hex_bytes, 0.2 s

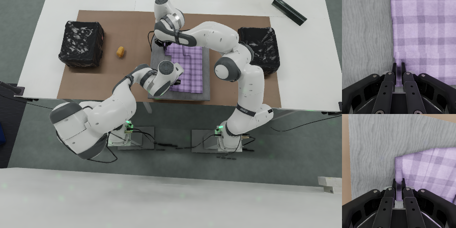R -44 993 743, 2 100 -6, 99 -1 15, 12. L -4 991 465, 6 97 23, 99 -4 -11, 12. Camera 1101, 0 97 25, 100 0 0

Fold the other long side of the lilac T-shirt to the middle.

7EF84277583E7F4814FFD81082F7A083E805810FFF
